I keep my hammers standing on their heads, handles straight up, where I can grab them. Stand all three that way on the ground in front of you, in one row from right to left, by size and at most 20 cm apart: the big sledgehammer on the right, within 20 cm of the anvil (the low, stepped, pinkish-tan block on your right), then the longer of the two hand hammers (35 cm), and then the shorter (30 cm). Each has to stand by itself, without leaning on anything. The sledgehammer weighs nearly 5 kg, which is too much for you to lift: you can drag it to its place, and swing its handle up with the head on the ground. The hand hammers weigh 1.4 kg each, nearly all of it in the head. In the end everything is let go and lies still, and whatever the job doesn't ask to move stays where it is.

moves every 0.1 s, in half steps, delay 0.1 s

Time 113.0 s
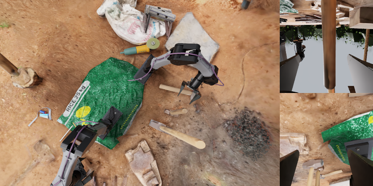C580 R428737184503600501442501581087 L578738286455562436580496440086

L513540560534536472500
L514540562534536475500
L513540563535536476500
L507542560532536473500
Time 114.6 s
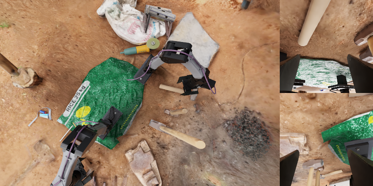C580 R428737184503600501442501581087 L578761307493599490515491402086

L479540536518538471500
L485540526514536475500
L486536521512534479500
L489528518510526483500
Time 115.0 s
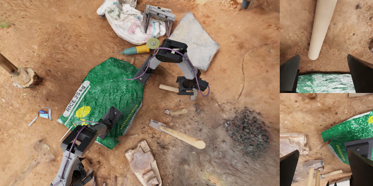C580 R428737184503600501442501581087 L577768309506600494496494400086

L486524515509522486500
L490520513508520487500
L490518513506518488500
L490518513506516491500
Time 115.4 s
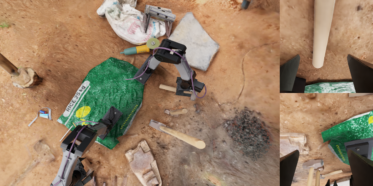C580 R428737184503600501442501581087 L576771309513599493486495401086

L490514513507512492500
L490514510506512491500
L490516510506514491500
L488512511505510494500
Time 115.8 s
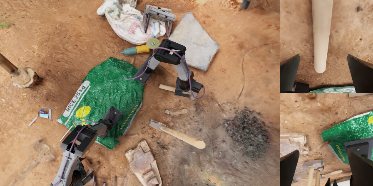C580 R428737184503600501442501581087 L576774309517598492479496402086

L488506511506508495500
L491504512505504496500
L491502512505502496500
L491502512505502496500
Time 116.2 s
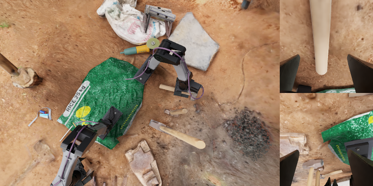C580 R428737184503600501442501581087 L576774309517598492477496403086

L491502512
L495502506
L498500504
hold
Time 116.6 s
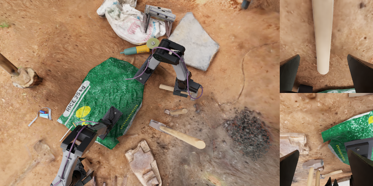C580 R428737184503600501442501581087 L575774310518598494476498403086

hold
hold
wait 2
L502514499500500500495
L502526499500500500495
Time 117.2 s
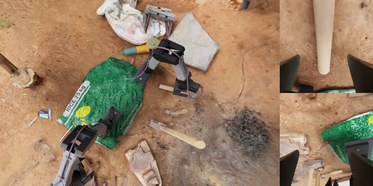C580 R428737184503600501442501581087 L576774310520598493476498403085

L498544501501500504486
L492558506503502508488
L489556508504502509493
L489548508504500509492
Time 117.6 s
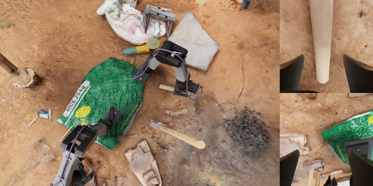C580 R428737184503600501442501581087 L577780309521597492475498403070

L492540506503500508493
L492538506503500508500
L490534507502500506500
L489532508502498506500
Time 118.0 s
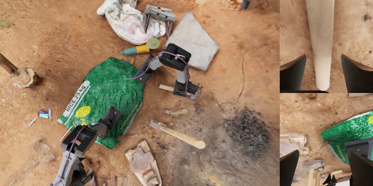C580 R428737184503600501442501581087 L578785309521597492475498403063

L489530508503498508500
L489526508503498508500
L490524507503498508500
L495524506502498506500
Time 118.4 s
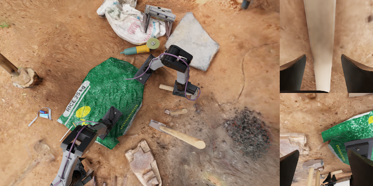C580 R428737184503600501442501581087 L577787309521598493475498403063

L492522506502498506500
L492518506
L494514505502498506460
L492514506502498506460
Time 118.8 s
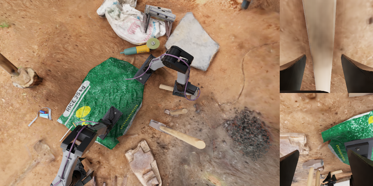C580 R428737184503600501442501581087 L577788309521598493475498403046

L492512506502498506460
L492512503500498507466
L492512503499498506466
L492512503499498506466
